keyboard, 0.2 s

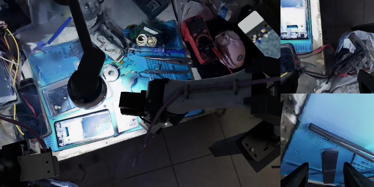R 94 852 177, 23 94 25, -74 0 67, 42. L -252 740 -5, 23 97 6, 22 1 -98, 71. Camera 875, 0 97 23, 100 0 0

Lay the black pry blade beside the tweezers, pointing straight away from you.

R> d1 f6 L> x1
